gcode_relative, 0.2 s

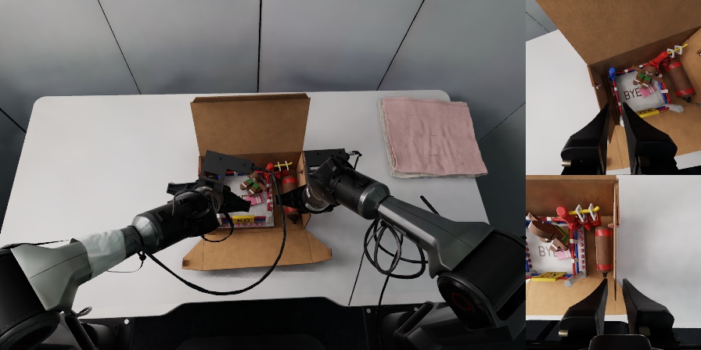R 268 -136 107, 15 0 -99, 4 -100 0, 24. L 291 74 139, 50 -3 -87, -24 -97 -10, 20. Camera 6 3 859, 41 -5 -91, -4 -100 3

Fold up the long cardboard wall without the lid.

T1 G91 G1 X-0.2 Y0.8 Z-2.3 A0.1 B-0.2 C0.0 S20.8
T2 G91 G1 X-42.6 Y-10.6 Z-7.0 A8.3 B-0.8 C-12.7 S24.8
